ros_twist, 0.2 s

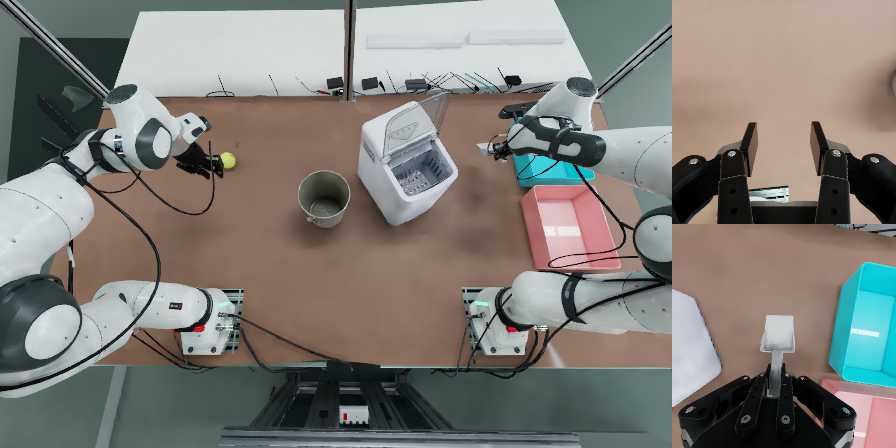R 518 -544 201, 11 -2 -99, 12 -99 3, 19. L 414 457 272, 0 -12 -99, -1 -99 12, 45. Camera -31 43 1066, 32 1 -95, 0 -100 -1

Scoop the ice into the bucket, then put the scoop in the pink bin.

right_twist: {linear: {x: -0.013, y: -0.006, z: 0.088}, angular: {x: -0.09, y: 0.20, z: 0.64}}
right_gripper: {position: 0.000}
left_twist: {linear: {x: 0.000, y: 0.000, z: 0.000}, angular: {x: 0.00, y: 0.00, z: 0.00}}
left_gripper: {position: 0.044}
